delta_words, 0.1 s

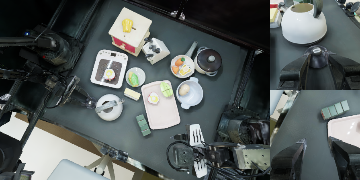R 146 561 -116, -54 84 -5, -8 1 100, 41. L -224 698 55, 81 33 -48, -51 1 -86, 25. Camera 721, 0 99 16, 100 0 0

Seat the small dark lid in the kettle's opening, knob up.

R right 1 down 3 near 1 tipaway 0 open 1 L right 1 down 1 away 1 ccw 1 close 7
